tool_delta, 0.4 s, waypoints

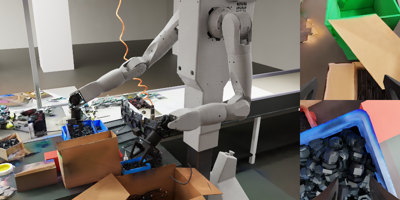R -445 797 1579, -1 96 -27, -100 -1 0, 42. L -59 683 1110, -64 61 -46, -48 15 86, 89. Base. Head -20 60. Camera 958, 0 34 94, 100 0 0

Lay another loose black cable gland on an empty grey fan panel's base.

R497497506501498500465 L499500500500500500499 B500500500
